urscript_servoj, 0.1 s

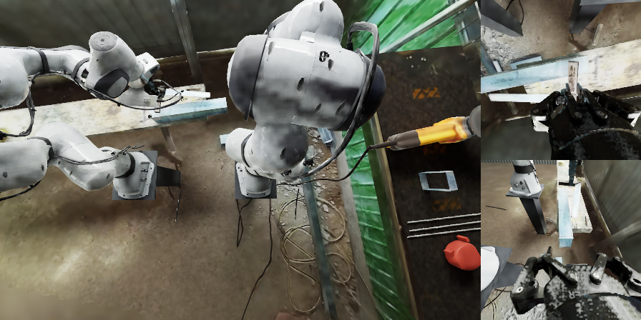R joints -25 -5 10 -159 52 116 25, 306 -211 125, -11 75 -65, 99 14 0, 88. L joints -43 -24 21 -169 15 146 -36, 292 150 128, 0 1 -100, 3 100 1, 22. Camera -90 -208 936, 13 -1 -99, -1 -100 1
servoj([-0.4313, -0.0800, 0.1663, -2.7683, 0.9036, 2.0308, 0.4289]) # right
rq_move(0) # right
servoj([-0.7532, -0.4198, 0.3595, -2.9469, 0.2553, 2.5463, -0.6308]) # left
rq_move(190) # left

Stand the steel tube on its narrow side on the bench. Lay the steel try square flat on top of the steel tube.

servoj([-0.4314, -0.0800, 0.1661, -2.7683, 0.9035, 2.0295, 0.4289]) # right
rq_move(1) # right
servoj([-0.7588, -0.4192, 0.3566, -2.9475, 0.2509, 2.5468, -0.6347]) # left
rq_move(254) # left
